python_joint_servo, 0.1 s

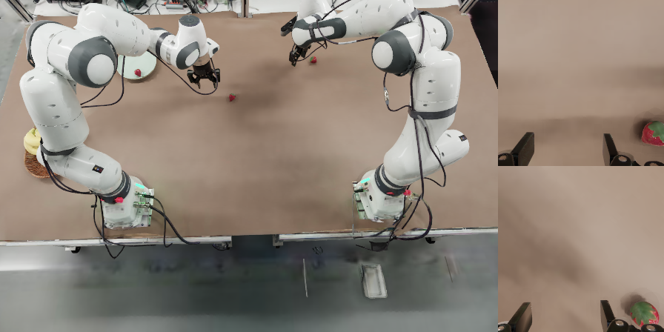R joints 18 38 7 -95 -6 133 -17, 622 -243 65, -1 -1 -100, 70 -71 0, 64. L joints -24 23 -11 -120 3 144 -37, 475 192 76, -2 -2 -100, 0 -100 2, 64. Camera -312 24 1131, 35 -1 -94, -3 -100 0
right.servo_j([0.307, 0.661, 0.126, -1.652, -0.112, 2.315, -0.291])
right.gripper.move(0.064)
left.servo_j([-0.425, 0.400, -0.191, -2.099, 0.055, 2.505, -0.643])
left.gripper.move(0.064)

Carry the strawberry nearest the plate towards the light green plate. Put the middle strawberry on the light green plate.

right.servo_j([0.218, 0.613, 0.145, -1.724, -0.117, 2.342, -0.477])
left.servo_j([-0.521, 0.431, -0.181, -2.047, 0.110, 2.484, -0.780])
